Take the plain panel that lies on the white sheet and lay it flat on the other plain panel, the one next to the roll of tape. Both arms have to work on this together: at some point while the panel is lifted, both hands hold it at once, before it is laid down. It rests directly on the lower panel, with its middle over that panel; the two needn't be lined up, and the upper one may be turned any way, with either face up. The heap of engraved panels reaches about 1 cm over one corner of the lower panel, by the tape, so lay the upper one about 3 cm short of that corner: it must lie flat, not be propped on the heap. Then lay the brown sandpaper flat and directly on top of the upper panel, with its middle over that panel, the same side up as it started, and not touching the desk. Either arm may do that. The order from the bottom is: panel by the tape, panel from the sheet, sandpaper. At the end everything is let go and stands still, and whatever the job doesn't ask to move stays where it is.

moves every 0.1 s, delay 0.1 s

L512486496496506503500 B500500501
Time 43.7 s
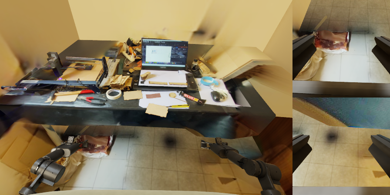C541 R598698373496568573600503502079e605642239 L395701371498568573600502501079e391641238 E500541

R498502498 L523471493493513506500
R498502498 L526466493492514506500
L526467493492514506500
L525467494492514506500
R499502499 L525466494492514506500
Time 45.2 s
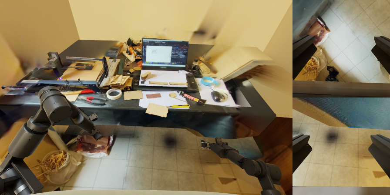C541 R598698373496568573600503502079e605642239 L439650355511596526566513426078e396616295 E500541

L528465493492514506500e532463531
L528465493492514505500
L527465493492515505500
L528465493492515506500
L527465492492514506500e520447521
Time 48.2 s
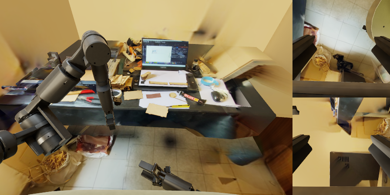C541 R491649312410502544503600501079e587635207 L462624348500600500530500404078e418580315 E500541

R498494498e498499499
hold
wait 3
B505501495
B510502491
B515503487
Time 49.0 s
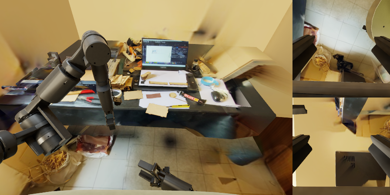C541 R490647312410501544501600500079e586635207 L462624349500600500529500404078e418580316 E500541

B518504485
B519504483
B519504483
B519504483
B518505483
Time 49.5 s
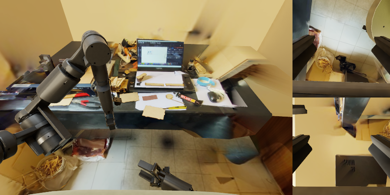C541 R490645311411501546501600500079e584633203 L463622349500600500527500404078e419578317 E500541

B518505483
B518505483
B519505483
B519504483
B519504482
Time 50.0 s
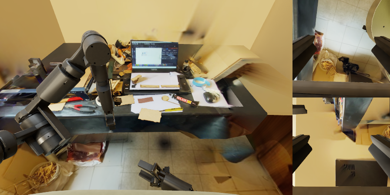C541 R490646312411501545501600500079e586633206 L462623350500600500528500404078e418579317 E500541

B519504482
B518505482
B518505483
B518505483
B519505483
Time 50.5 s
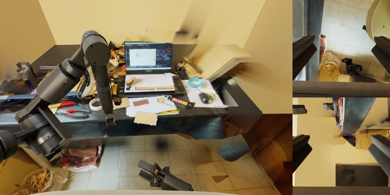C541 R491641309411501545501600500079e585629203 L463618347500600500528500404078e419574315 E500541

B519504483
B519504483
B519504482
B518505483
B518505482
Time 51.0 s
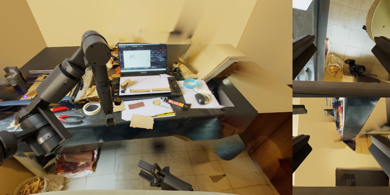C541 R494646310411501545501600500079e589634203 L467623348500600500528500404078e423579315 E500541

B518505482
B519505482
B519504483
B519505483
B519504483
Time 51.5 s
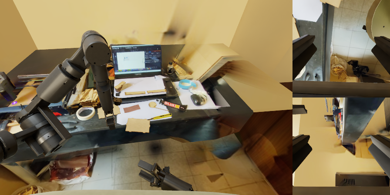C541 R490646312411501546501600500079e583634204 L463623350500600500527500404078e418579318 E500541

B518504483
B518504482
B518504482
B519504483
B519504483
